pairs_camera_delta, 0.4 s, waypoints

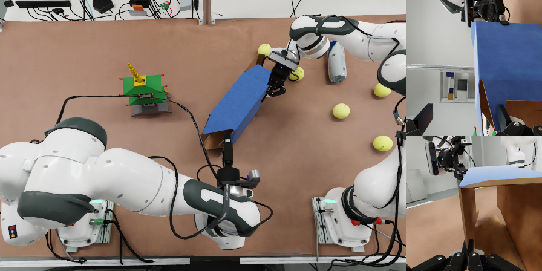R 253 -156 1034, -56 83 -2, -79 -53 29, 4. L 84 11 854, 1 -91 42, 5 42 91, 89. Camera 1039, -1 -35 -94

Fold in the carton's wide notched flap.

R: position x=-1 y=-1 z=+0 rotation rx=-0.1 ry=-0.3 rz=+0.3 grip=-4 | L: position x=-19 y=-33 z=+14 rotation rx=-1.0 ry=-1.0 rz=+2.2 grip=+1
